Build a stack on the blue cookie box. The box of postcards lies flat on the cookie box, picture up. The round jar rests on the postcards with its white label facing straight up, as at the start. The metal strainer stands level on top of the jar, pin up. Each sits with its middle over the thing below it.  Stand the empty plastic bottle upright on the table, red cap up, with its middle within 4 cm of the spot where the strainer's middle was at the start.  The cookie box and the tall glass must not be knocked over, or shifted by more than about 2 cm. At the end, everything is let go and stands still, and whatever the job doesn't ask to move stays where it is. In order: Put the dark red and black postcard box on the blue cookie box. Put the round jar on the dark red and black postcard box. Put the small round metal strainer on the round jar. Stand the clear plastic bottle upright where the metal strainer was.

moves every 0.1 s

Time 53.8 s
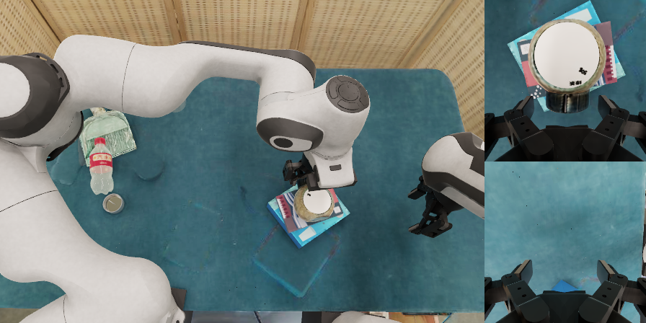C569 R598691290479597485475480405080e567554218 L540691312503600491401502486080e419610311

L449445499
L426459496500499502500
L408478492500499502500e417487448
L400491488499499502500e411496438
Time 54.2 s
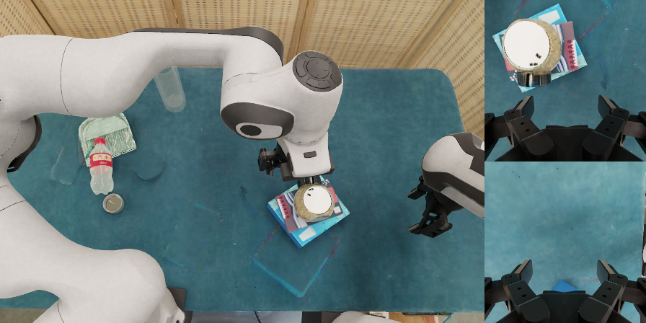C569 R598691290479597485475480405080e567554218 L522679314502600494402501482080e402605301

L399498485499499501500
L402500483499499501500
L406501481499499499500
L410501481500498498500e430527403
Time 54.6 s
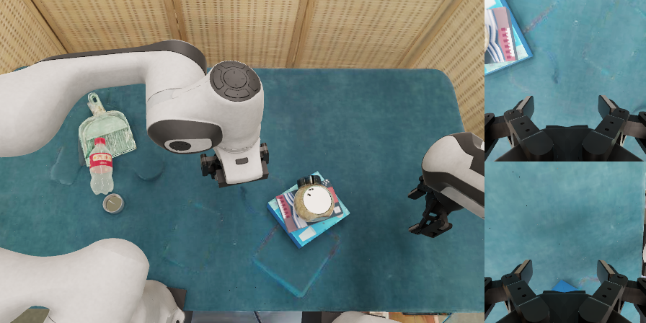C569 R598691290479597485475480405080e567554218 L491682312499600495402497478080e379606278

L412502483500498497500e439533394
L412503485501498497500
L412504487502498497500
L413505488503499497500
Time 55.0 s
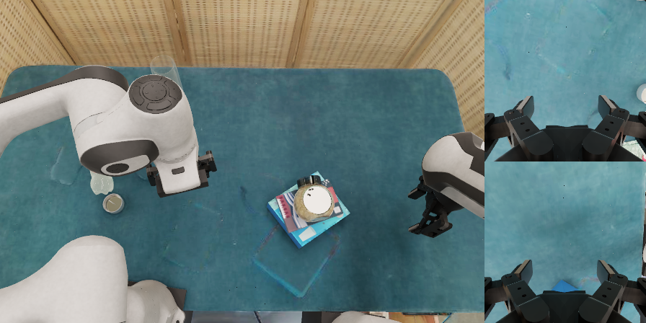C569 R598691290479597485475480405080e567554218 L463685308498600494404497473080e365611246

L414507489504499497500e496534372
L415508490504499497500e513527374
L415513490503499498500
L415517491503499498500
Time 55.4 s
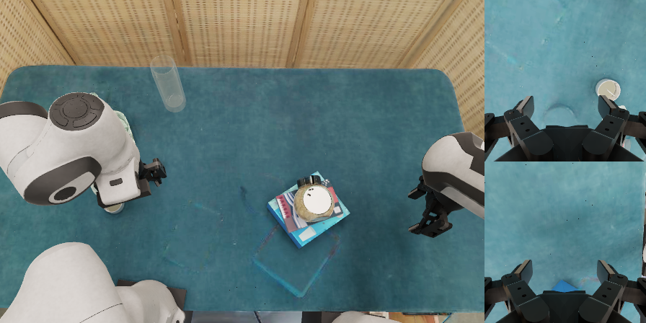C569 R598691290479597485475480405080e567554218 L436690305498600496405497469080e368617211

L424522493503500498500e536511420
L432524494503500497500e534506438
L454527498503501498500
L471529500
